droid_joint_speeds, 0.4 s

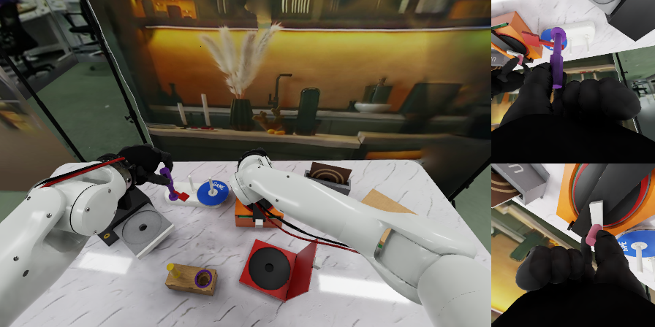R joints -38 -71 19 -82 -69 36 53, 565 -43 136, 8 25 -96, -96 27 -1, 17, tips 4 -131 190, 6 -170 191, 10 -130 121, 20 -128 110, 29 -125 98. L joints 83 -46 -76 -127 57 23 -43, 471 174 268, 13 -43 -89, 96 27 1, 18, tips -36 142 181, -36 180 182, -16 137 116, -2 136 108, 9 134 100. Camera 74 -30 702, 71 1 -71, -1 -100 -2

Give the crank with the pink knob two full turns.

[-0.02, 0.01, -0.06, -0.13, -0.07, 0.10, 0.10, 0.86, 0.000, 0.000, 0.000, 0.000, 0.000, 0.000, 0.000, 0.000, 0.000, 0.000, 0.000, 0.000, 0.000, 0.000, 0.000, 0.00, 0.00, 0.00, 0.00, 0.00, 0.00, 0.00, 1.00, 0.000, 0.000, 0.000, 0.000, 0.000, 0.000, 0.000, 0.000, 0.000, 0.000, 0.000, 0.000, 0.000, 0.000, 0.000]
